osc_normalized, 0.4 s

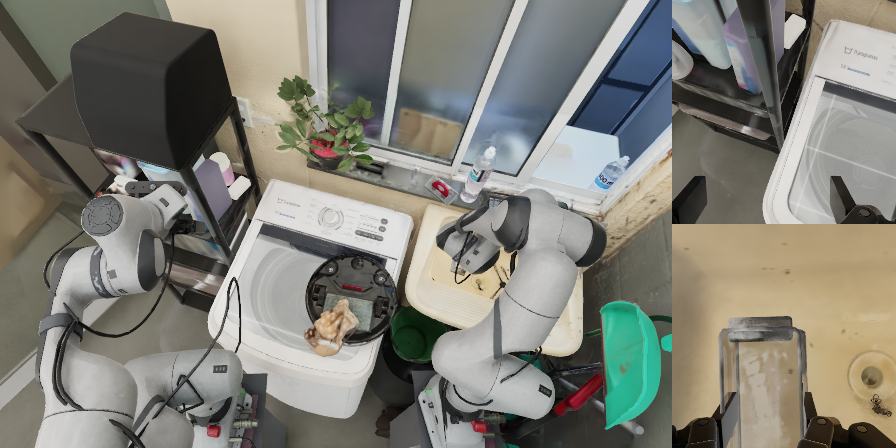R 497 -482 126, 23 1 -97, -35 -93 -9, 49. L 350 389 593, 47 1 -88, 0 -100 -1, 88. Camera -171 9 1438, 53 -1 -85, -1 -100 1

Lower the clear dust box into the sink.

[0.013, 0.004, -0.241, -0.001, 0.002, 0.004, 0.80, 0.000, 0.000, 0.000, 0.000, 0.000, 0.000, -0.99]
